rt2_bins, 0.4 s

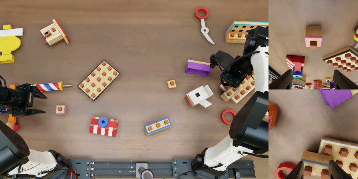R 316 -354 97, -2 6 -100, 76 -65 -6, 33. L 218 315 109, 1 -52 -86, 100 2 0, 50. Camera 32 -2 896, 29 -1 -96, 0 -100 1

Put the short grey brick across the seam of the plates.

0 111 114 124 126 129 107 166 128 129 128 128 127 128 117
